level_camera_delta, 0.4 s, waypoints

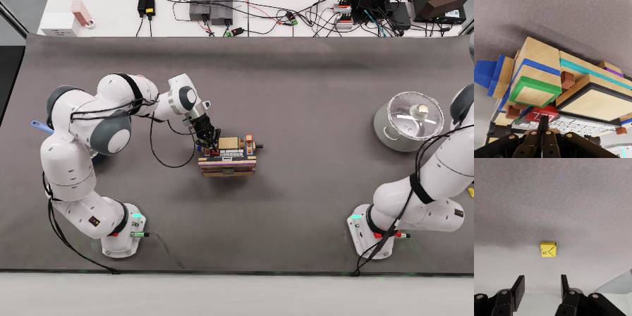R 1016 1141 309, 16 69 -70, 98 0 21, 47. L -111 1146 456, 39 70 -60, 85 -1 53, 1. Camera 1214, -1 94 34, 100 1 0

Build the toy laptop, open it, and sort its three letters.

R504520503501502502499 L497513495499500501499
